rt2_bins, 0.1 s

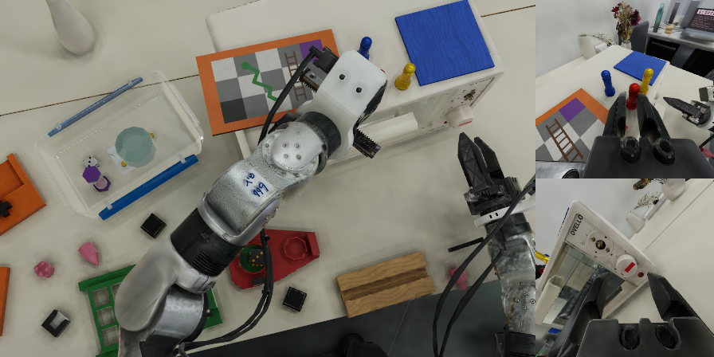R 326 -293 78, 100 6 -2, 2 -63 -78, 49. L 385 -159 208, 54 -74 -39, -80 -59 0, 10. Camera 142 16 819, 25 -5 -97, -21 -98 0

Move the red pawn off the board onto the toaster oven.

0 128 128 128 128 128 128 99 128 128 126 128 128 128 255
